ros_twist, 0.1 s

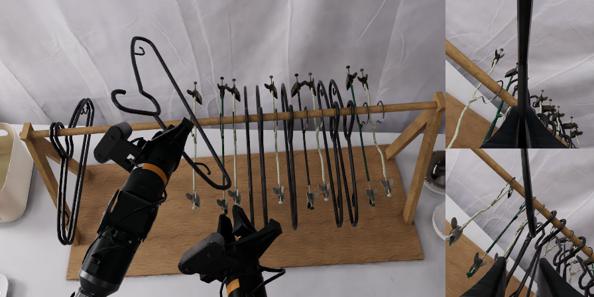R 326 68 384, 94 24 -24, 34 -72 61, 25. L 454 183 447, 92 -5 -40, 28 -62 73, 3. Camera 10 -1 1075, 55 12 -83, 10 -99 -8

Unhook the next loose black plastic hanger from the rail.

right_twist: {linear: {x: 0.003, y: -0.037, z: -0.110}, angular: {x: 0.51, y: 0.29, z: -0.30}}
right_gripper: {position: 0.026}
left_twist: {linear: {x: 0.000, y: 0.000, z: 0.000}, angular: {x: 0.00, y: 0.00, z: 0.00}}
left_gripper: {position: 0.000}
